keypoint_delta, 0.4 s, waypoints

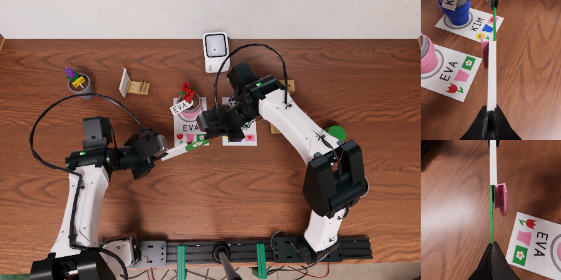R 16 761 274, -66 70 -27, -38 -1 92, 1. L -110 763 225, 71 65 29, 37 1 -93, 6. Camera 926, 3 94 33, 100 -3 0

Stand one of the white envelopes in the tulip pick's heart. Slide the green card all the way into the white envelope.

R490500495498500506502500498 L500500500498500505503500493
